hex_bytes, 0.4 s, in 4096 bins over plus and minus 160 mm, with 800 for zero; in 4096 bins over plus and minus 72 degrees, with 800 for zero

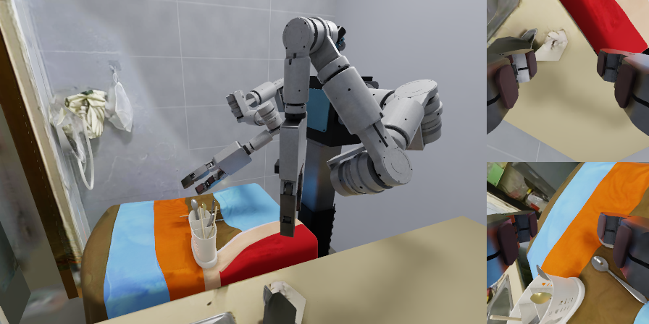R -223 460 938, -82 56 -11, 34 64 69, 101. L 132 372 565, 5 100 6, 37 -7 93, 102. Camera 631, 0 34 94, 100 0 0

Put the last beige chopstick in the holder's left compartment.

860CFC8B19B48FF3DA01080080080080080080001B
